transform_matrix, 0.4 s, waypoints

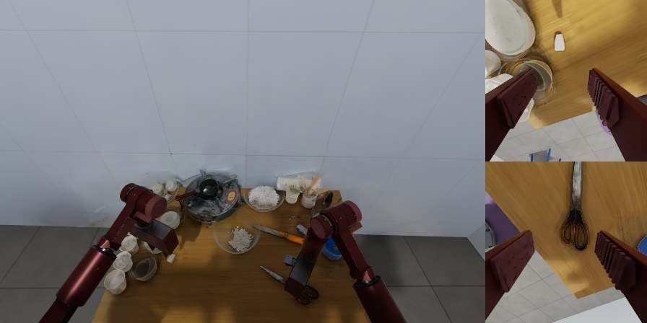R 448 -171 145, 0 0 -100, 84 -54 0, 57. L 542 278 144, -1 0 -100, -44 -90 0, 48. Base. Camera 181 -1 892, 73 0 -69, 0 -100 0
right matrix: 0.542 0.840 -0.001 0.448 0.840 -0.542 -0.001 -0.171 -0.001 0.000 -1.000 0.145; gripper: 0.057
left matrix: 0.898 -0.440 -0.006 0.542 -0.440 -0.898 0.005 0.278 -0.008 -0.002 -1.000 0.144; gripper: 0.048
base: 0.000 0.000 0.000

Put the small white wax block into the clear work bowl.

right matrix: 0.543 0.839 -0.003 0.448 0.839 -0.543 -0.003 -0.171 -0.004 -0.001 -1.000 0.145; gripper: 0.056
left matrix: 0.897 -0.441 -0.006 0.546 -0.441 -0.897 0.001 0.278 -0.006 0.002 -1.000 0.137; gripper: 0.044
base: 0.004 0.000 0.000
